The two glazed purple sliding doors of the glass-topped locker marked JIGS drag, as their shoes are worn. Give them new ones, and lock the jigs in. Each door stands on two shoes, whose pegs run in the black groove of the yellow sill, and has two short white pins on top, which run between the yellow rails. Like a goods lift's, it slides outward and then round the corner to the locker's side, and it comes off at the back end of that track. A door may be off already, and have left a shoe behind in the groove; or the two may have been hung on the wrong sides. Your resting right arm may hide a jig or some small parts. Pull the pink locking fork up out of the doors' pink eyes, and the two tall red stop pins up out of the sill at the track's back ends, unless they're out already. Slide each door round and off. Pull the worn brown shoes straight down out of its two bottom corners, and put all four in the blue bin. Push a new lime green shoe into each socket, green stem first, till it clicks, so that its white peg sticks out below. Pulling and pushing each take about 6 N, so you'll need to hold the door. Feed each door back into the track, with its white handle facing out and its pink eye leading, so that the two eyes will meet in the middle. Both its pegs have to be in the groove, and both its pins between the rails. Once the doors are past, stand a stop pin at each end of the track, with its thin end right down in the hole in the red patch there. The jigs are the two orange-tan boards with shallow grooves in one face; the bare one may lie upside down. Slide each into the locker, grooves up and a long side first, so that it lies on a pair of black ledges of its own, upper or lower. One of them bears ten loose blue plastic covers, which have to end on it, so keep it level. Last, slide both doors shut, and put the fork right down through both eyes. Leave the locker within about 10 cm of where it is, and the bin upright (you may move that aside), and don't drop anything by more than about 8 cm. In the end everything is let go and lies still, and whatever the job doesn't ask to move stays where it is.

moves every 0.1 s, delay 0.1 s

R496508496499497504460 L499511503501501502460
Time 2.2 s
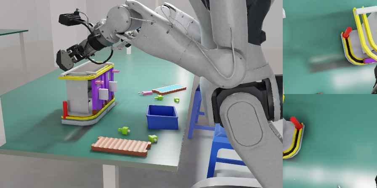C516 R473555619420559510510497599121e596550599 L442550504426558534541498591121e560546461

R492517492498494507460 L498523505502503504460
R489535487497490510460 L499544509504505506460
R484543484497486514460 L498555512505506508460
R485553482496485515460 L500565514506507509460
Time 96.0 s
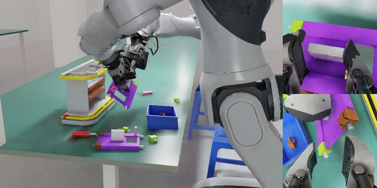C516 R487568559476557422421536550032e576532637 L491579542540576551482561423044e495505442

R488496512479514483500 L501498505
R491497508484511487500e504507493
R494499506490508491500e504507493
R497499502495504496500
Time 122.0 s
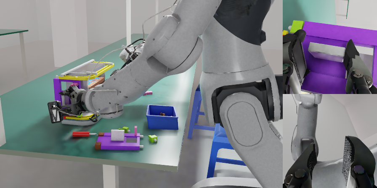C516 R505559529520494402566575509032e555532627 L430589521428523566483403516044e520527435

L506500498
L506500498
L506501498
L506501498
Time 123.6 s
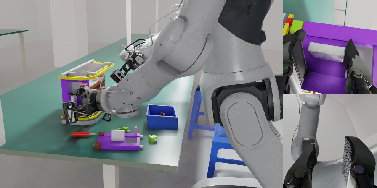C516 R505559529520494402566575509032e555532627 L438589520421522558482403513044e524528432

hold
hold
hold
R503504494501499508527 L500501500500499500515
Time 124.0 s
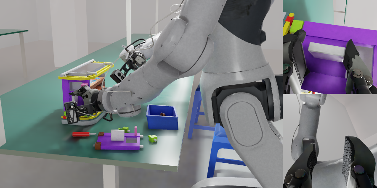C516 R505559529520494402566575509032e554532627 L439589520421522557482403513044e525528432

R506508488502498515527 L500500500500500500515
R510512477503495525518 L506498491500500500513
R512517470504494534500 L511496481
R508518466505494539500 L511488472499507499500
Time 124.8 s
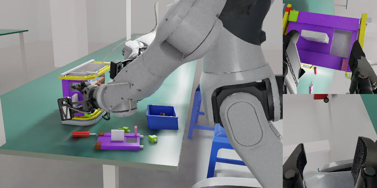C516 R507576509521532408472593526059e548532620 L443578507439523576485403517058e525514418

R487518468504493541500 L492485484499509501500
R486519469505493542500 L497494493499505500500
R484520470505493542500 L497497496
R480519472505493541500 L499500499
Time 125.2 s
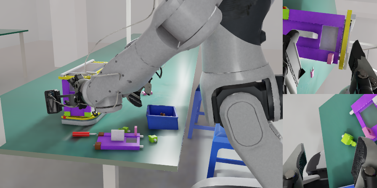C516 R499584498503547412422556527059e545534613 L442574503445523581487403519058e524509415

R476521473505493541500e495506475
R471519477505494538500e495505473
R469518479504495534500
R474514485503496525500
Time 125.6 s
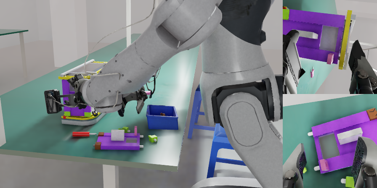C516 R487592489482549415402502522059e542535604 L441574503445523581487403519058e524509415

R482511490503497517500
R491505494502499508500
R498502497
hold
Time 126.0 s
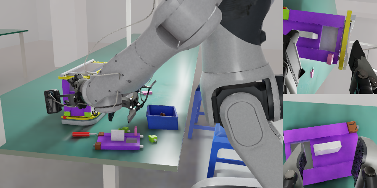C516 R483595486477548415403487519059e540534599 L441574503445523581487403519058e524509415

hold
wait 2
R499507497
R499514495
R501511496
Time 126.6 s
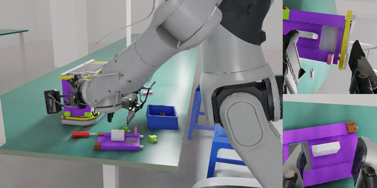C516 R482597485476548416403487520059e540534597 L441574503445523580487403519058e524509415

R501510495
R500510495
R501511495
R501509496
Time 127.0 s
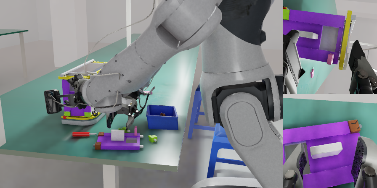C516 R482601484477548416403487519059e540535593 L441574503445523580487403519058e524509415

R501506497
R501506497
R501506497
R501507496
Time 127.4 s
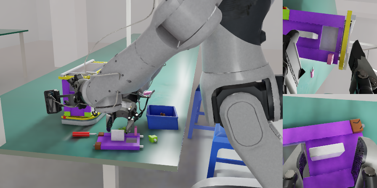C516 R481604483477548416403487519059e540535591 L441574503445523580487403519058e524509415

R501507497
R502504498500499500460
R501502499500499500460
R501500499500500500460
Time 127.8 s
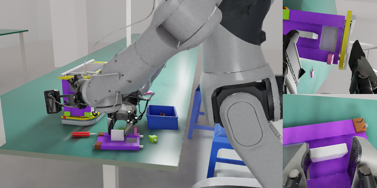C516 R481605482477548415403487519045e540535589 L441574503445523580487403519058e524509415

R501500500500500500460
R501500500500500500460
R501500500500500500460
hold
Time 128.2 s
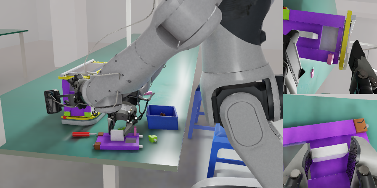C516 R482605482477548416403487519045e540535590 L441574503445523580487403519058e524509415

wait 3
R500490500
R500480500
R502465506498499501490
R506458513497498502490
R516461530496495504490
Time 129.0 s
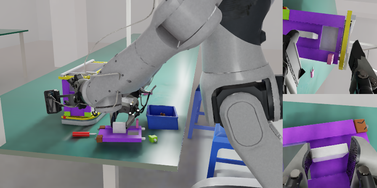C516 R484594484478548415402487517045e541534600 L441574503445523580487403519058e524509415

R525467543496493505490
R530477553496492505490 L511502504500505501478
R532482554495491505490e528491556 L523503507500510501478
R533487556495491505490e532490551 L542506512499518502486
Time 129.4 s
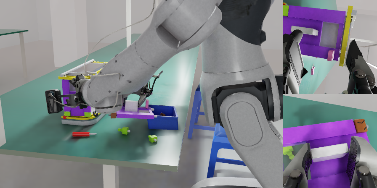C516 R497584502487541410402480505045e547530620 L446575505451523584489403520038e524509415

R532489556495492505490 L555509515498524503500
R533494556496492505490 L563511517497527502500
R535497556496491505490 L565510517498528503500
R532504552496492505490 L565508519499528503500
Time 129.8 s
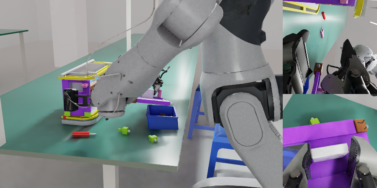C516 R513580526497532405405471493045e559524638 L474579513490524596504403525037e524509415

R527509547497494504490 L566509520498528503500
R519510534498496502490 L561507519499527503500e501512507
R512509524499497501490e512497507 L557505519499525503500e501514508
R505504511e508501502 L541504514500517502500
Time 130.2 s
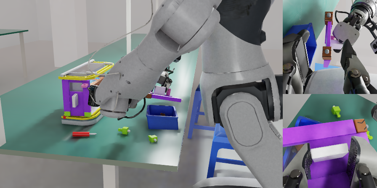C516 R521583538503529404406467487045e565520644 L496582519522528594516404525037e523511417

R500501504 L530502510500512501500
R498498500 L515501505500506500500
R499498500 L504499503
R499498500
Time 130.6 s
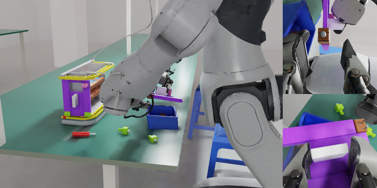C516 R521584539503529404406467487045e566521644 L504583521531528591519404523037e523513419

hold
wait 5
L504502505
L508504510
L510505513
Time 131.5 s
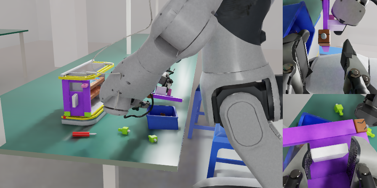C516 R521584539503529404406467488045e566520644 L505584524531528591519404522037e523515420

L511505512
L510505511
L510506511
L507504507500500500464
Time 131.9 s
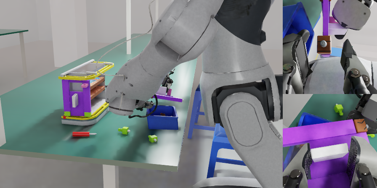C516 R521584539503529404406467488045e566520644 L508585528531528591519404522037e523517421

L504501502500500500464
L501501500500500500477
L501501500500500500483
L501501500500500500483
